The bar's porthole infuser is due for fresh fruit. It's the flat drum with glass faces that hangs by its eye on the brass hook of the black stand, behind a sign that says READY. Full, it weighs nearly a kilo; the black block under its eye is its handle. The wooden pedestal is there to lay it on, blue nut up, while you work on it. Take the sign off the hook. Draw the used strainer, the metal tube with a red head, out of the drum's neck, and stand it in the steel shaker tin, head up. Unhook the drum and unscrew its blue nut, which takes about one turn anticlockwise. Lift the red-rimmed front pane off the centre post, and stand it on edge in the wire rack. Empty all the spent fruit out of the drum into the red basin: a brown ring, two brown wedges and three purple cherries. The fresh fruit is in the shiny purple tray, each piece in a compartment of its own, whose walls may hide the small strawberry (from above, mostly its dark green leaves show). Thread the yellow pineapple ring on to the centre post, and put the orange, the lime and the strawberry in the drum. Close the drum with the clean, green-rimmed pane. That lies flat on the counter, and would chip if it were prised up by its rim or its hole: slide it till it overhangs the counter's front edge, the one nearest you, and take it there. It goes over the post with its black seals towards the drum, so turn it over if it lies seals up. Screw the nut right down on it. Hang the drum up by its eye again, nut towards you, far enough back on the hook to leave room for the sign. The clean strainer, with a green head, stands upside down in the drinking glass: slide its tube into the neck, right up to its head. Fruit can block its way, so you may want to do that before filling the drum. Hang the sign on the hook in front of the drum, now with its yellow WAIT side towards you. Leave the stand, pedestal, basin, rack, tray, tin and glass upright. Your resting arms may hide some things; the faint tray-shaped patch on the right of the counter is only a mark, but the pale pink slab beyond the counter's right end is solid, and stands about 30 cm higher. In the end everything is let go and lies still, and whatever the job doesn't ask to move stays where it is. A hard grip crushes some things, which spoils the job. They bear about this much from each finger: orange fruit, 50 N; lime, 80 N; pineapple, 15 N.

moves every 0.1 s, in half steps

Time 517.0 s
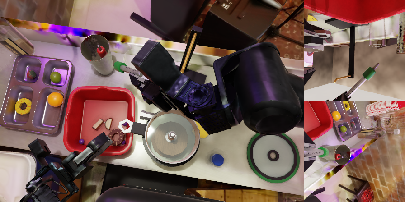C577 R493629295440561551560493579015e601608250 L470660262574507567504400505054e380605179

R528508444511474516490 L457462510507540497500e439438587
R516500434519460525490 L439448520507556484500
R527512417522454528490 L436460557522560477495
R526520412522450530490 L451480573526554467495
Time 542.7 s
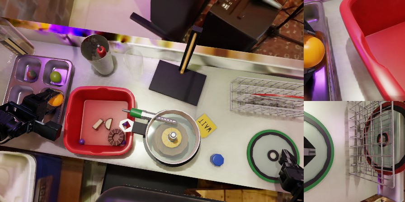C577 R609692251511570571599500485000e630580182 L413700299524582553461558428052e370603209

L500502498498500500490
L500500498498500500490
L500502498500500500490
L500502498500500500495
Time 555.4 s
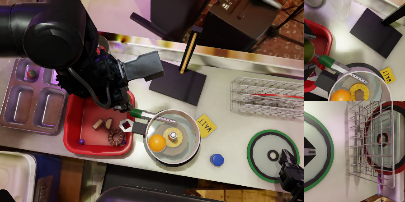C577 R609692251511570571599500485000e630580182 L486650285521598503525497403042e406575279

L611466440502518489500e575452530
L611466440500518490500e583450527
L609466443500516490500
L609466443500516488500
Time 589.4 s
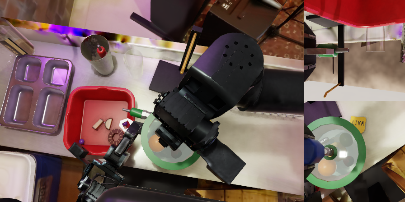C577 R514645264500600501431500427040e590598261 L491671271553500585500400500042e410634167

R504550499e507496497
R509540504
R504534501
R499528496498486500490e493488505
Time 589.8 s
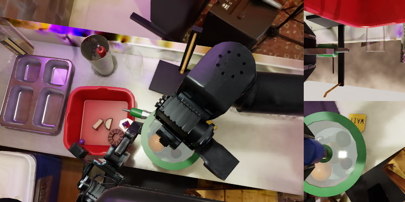C577 R515654264500600500433500426040e590599261 L491671271553500585500400500042e410634167

R499522494498472500490e482476514
R500514502502462498490
R498514498502458500490
R495514497500458500490
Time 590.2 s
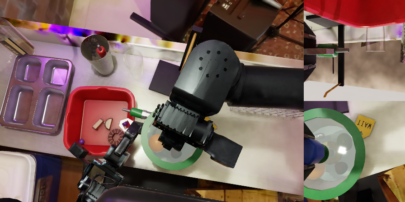C577 R515657263500600501456500410040e586596264 L491671271553500585500400500042e410634167

R497516494498458500490e466500515
R497516496500462500490e470502512
R498510498502466500490
R498506498500480500490
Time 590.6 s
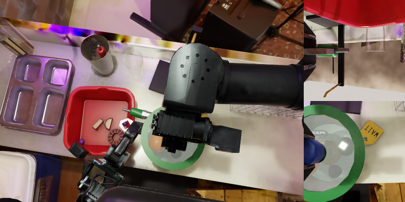C577 R515659263499600501480501402040e581597266 L491671271553500585500400500042e410634167

R498504498
hold
hold
R498500502500528500490
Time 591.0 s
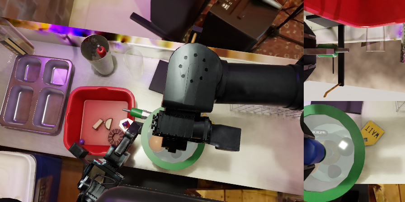C577 R514660263499600500478500403040e581598265 L491671271553500585500400500042e410634167

R499500504500556500490
R505502505500572500490
R507502505500580500490
R507502503500584500490
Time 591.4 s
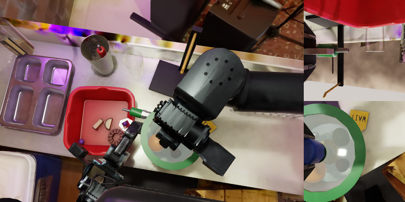C577 R515660264500600500430500428040e591597261 L490671272553500585500400500042e410634167

R507502503500584500490
R508502500500582500490
R508502500500584500490e539510470
R508502500500582500490e532510474
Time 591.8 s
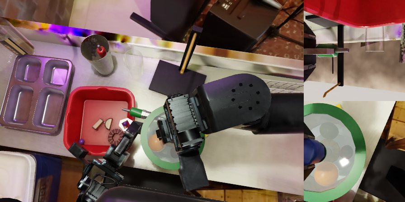C577 R516660264501600500401501483040e599600255 L490671272553500585500400500042e410634167

R508502499500582500490
R507502497500584502490
R507502497500582502490
R507502497500582500490
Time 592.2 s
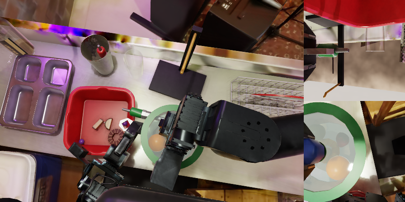C577 R517660265500600501410500544040e601605252 L491671271553500585500400500042e410634167

R507502495498584500490e472504522
R503502493498568500490e467488529
R503502495500552498490
R502500498500526500514
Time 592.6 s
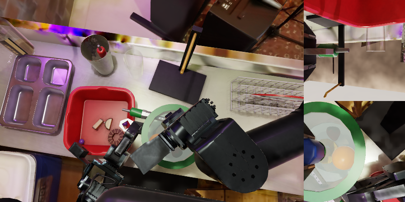C577 R518660264500600500439500580040e595606256 L491671271554500584500400500042e410634167

R500500498500506500514
R500500498500500500512e497492505
hold
hold
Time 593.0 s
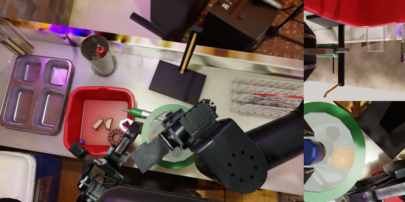C577 R518661264500600500440500580053e595605257 L491671271553500585500400500042e410634167

hold
hold
R500500498500480500500
R498500498500460500500
R500500502500436500500
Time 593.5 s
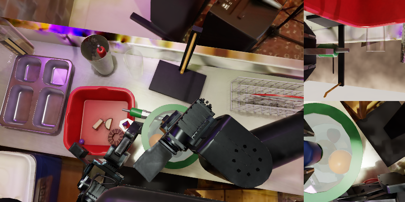C577 R517661263500600499423500564053e597603255 L491671271553500585500400500042e410634167

R500500502502416500500e536454487
R501498506502406500507e528444495
R504496509504404497507
R504498509502398500505
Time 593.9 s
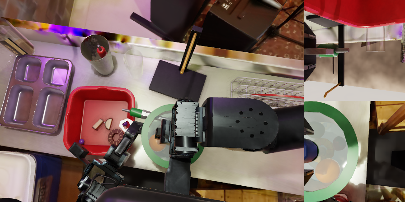C577 R516661262500600500400500501059e601595255 L491671271553500585500400500042e410634167

R503500507502394500500
R501498508502386500500
R502498510502380498500
R502498510502376498493e430506540
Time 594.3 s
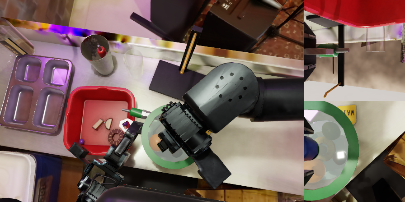C577 R517661262500600500427500431059e593590260 L491671271553500585500400500042e410634167

R501498508502374498493e420524540
R494500503500400500494e432526529
R494500503500428500500e449522520
R494500501500468502460
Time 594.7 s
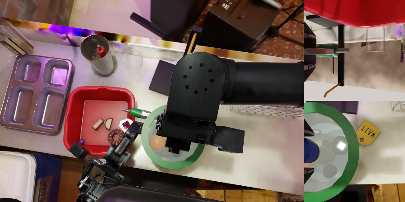C577 R517661263500600501481501402047e582594266 L491671271553500585500400500042e410634167

R494500499498494502460
R498500498498500500460
R500500498498500500460
R500500498500500500460
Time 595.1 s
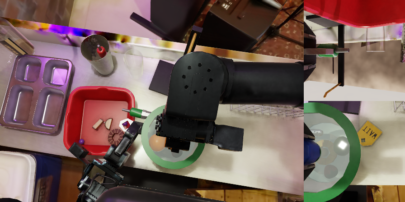C577 R516661263500600501482501402040e582594265 L491671271553500585500400500042e410634167

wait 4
R500500498498518500490
R500500498498538500490
R500500500500550500490
R502500500500556500490
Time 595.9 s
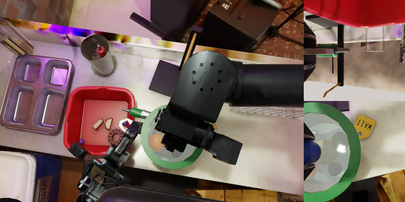C577 R516661263500600501454501411040e587591264 L490671272553500585500400500042e410634167

R502502498500558500490
R502502498500558500490
R502500498500558500490
R502502498498558500490
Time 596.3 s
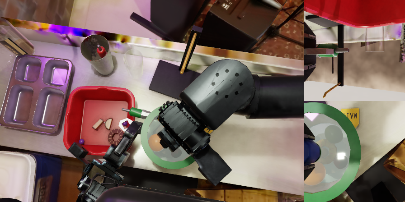C577 R516661263501600501420501440040e594591260 L490671272553500585500400500042e410634167

R502502498498558502490
R502502498500558502490
R502502498500558500490
R502500498500558500490
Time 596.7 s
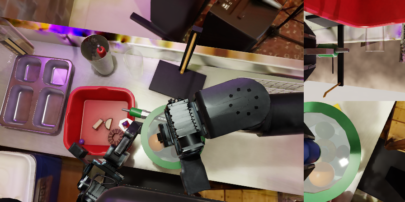C577 R516661263501600500402501480040e600595256 L490671272553500585500400500042e410634167

R502500498500558500490
R502502498500558502490
R502502498500558502490
R502500498498558500490
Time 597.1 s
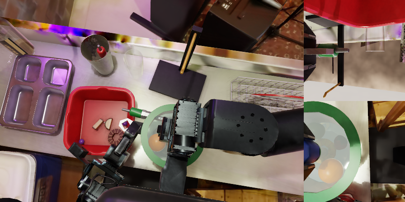C577 R516661263500600500403500524040e601600254 L490671271553500585500400500042e410634167

R502500498498558500490
R500500498500556500490
R500500498500556500490e473504517
R500500500500558500490e466496525
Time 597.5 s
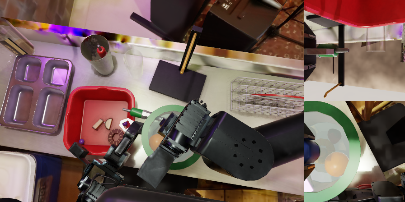C577 R516661262500600499423500563041e598603255 L491671271554500584500400500042e410634167

R500500500500500500490
R500500500500500500490
R503500504500518500460
R502500502500508500460
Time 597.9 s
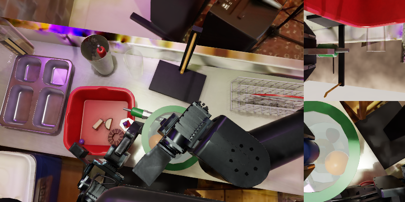C577 R516662262500600499426501567041e596603257 L491671271554500584500400500042e410634167

R503500504500502500460
R503500504
R501500504502502500514
R501500506502502500512
R501500504500500500510
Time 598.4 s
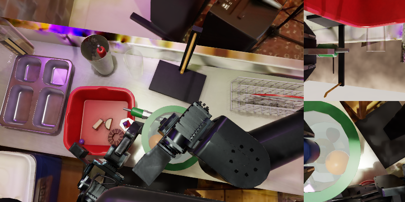C577 R516662262500600499426500567050e596603256 L491671271554500584500400500042e410634167

hold
R503500504
R503500504
hold
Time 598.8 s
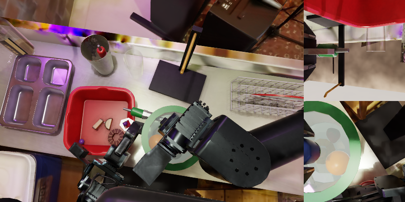C577 R516662262500600499426500567051e596603256 L491671271553500584500400500042e410634167

R500482502
R500464502
R505444507500504502500
R512432510499508504500e518452499
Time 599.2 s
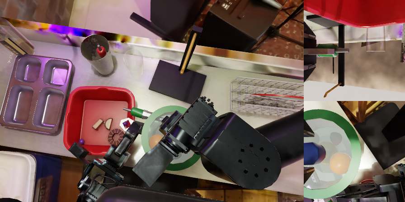C577 R517654261499600496427502568051e599601254 L491671271553500585500400500042e410634167

R551438523492530520500e579474444 L498484502
R591446538488550531500 L498468502
R611460540482562536500 L503446504506506501490
R611466540483562538500 L511428506512510500490
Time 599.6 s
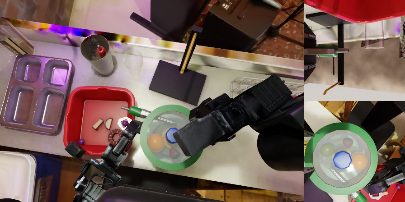C577 R534643267475596489454498589051e618599234 L490667272555501584503400500042e406632169

R612472544487566537500 L522418520528526509490
R611476546489570539500 L530412531544542516490
R609482546493570538500 L530406541551548521490
R611486548497572537500 L528402541553548520490
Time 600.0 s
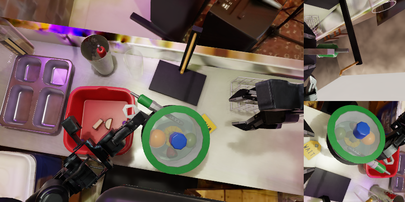C577 R553637276444583504502497600051e629595207 L495653277577491563512405472042e395634185

R588492534497554525500 L528404541552548519490e450512623
R569500521496536513500 L528404541552548519490e462508631
R530500509498516509500 L522412541554546518490
R515504503498506500500 L516422540555544520490
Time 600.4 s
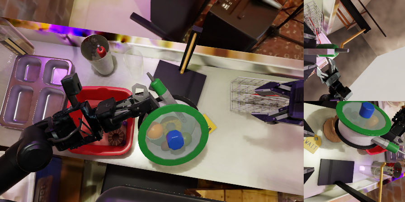C577 R564637280438577515524500597051e631587195 L500638284595488528509423437042e386634211

L509438535555542520490
L502446534557542520490
L496460533557540520490
L492466534558538517490
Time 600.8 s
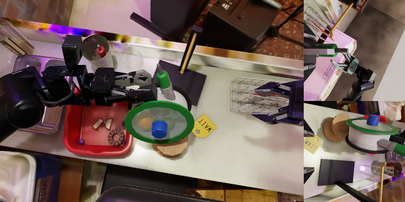C577 R564637280438577515524500597051e631587195 L500631290600499495495455411042e385629233

L491474530554536516490
L491476528552536517490
L500482522548532515490
L511486516541526511490
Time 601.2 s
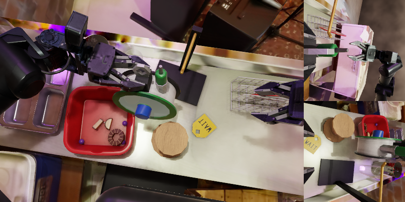C577 R564637280438577515524500597051e631587195 L498630295595519473476486404042e389627246

L523494504532522506490
L533504500525516505490
L543514492516510501490e536526520
L552520486512506498490e537532511
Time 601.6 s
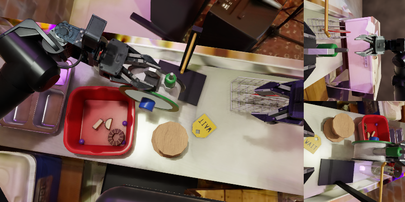C577 R564637280438577515524500597051e631587195 L504634295591528469467501406042e395629252

L557526479506504497490
L559530477504504497490
L553524480
L546518483503502495490
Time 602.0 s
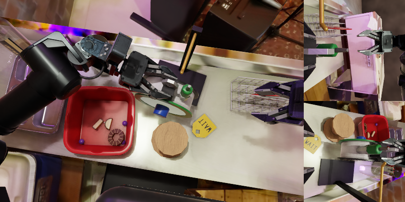C577 R564637280438577515524500597051e631587195 L515641291590528468466503406042e401635253

L525504491
L509496494
L504492499
L504492499
L504492499
L504492497
L504490497
L504492497
L504492497
L505492505500500500490
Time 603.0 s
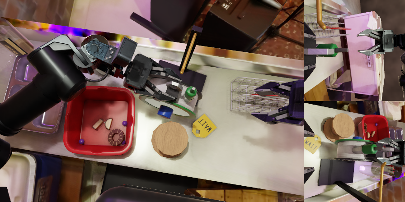C577 R564637280438577515524500597051e631587195 L517642291591527468466504406042e403636253

L508492511
L509494515496500501490
L509498515
L509496517496500501490
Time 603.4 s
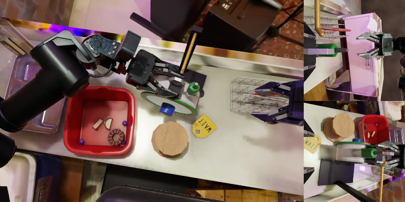C577 R564637280438577515524500597051e631587195 L518641293591527467466502406042e405636255

L509496517
L509496517498500500490
L509498517496500501490
L508498519
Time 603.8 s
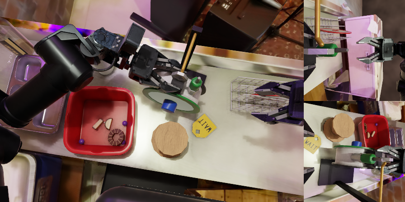C577 R564637280438577515524500597051e631587195 L520642296590527467466499406042e408636258

L508498521
L508502521
L508506521
L510504522
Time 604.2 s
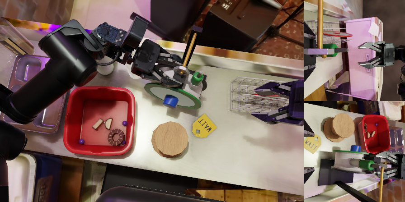C577 R564637280438577515524500597051e631587195 L521643301590527467466499406042e411637260

L511502526
L514498532
L515498538
L516496544
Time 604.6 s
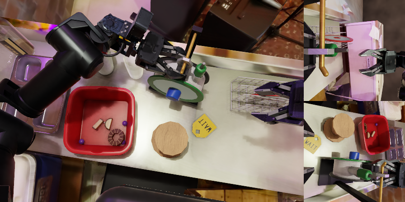C577 R564637280438577515524500597051e631587195 L524644307590527467466499406042e416636263

L517494548
L516496544e541500521
L515500536e538500515
L510504520
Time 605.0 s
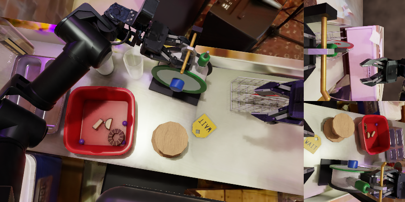C577 R564637280438577515524500597051e631587195 L527645315590527467466499406042e423636267

L504510509
L500510502
L500508500
L500508500
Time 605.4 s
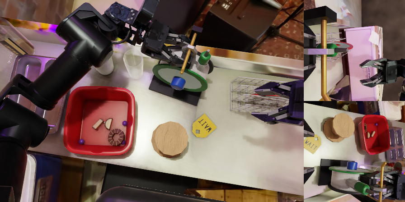C577 R564637280438577515524500597051e631587195 L527645315591526467465500406042e424636267

L500508500
L500508500
L500506500
L500506500
L500506500
L500506500
L500506500
L500506500
L500506500500500502514
L500506500500500502511
L498504500500500502509
L498504502
